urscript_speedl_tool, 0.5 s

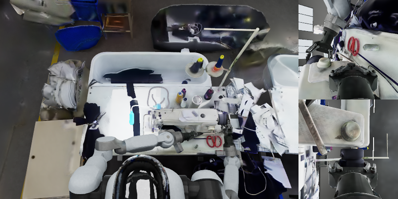R 457 1251 417, -11 -32 94, -1 -95 -32, 76. L 333 1364 330, 86 45 23, -41 89 -20, 0. Camera 1416, -1 92 39, 100 1 0

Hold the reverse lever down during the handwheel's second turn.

speedl(in_tool([0.000, 0.013, 0.002, 0.26, 0.00, 0.03]), a=5) # right
rq_move(0) # right
speedl(in_tool([0.000, 0.000, 0.000, 0.00, 0.00, 0.00]), a=5) # left
rq_move(255) # left
